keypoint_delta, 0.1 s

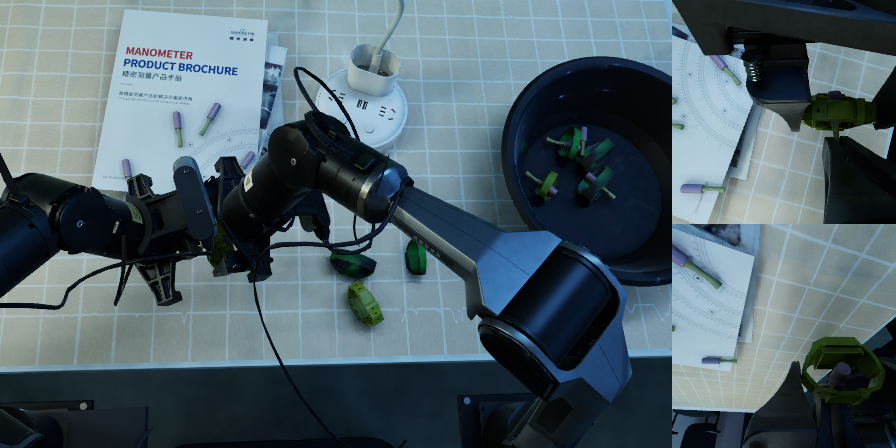R -78 737 213, -46 87 -17, 32 -1 -95, 61. L -110 731 205, 39 91 13, 31 0 -95, 5. Camera 851, 8 95 31, 100 -9 0

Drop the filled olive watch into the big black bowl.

R500500500503500490497500510 L510506504496500504499501494
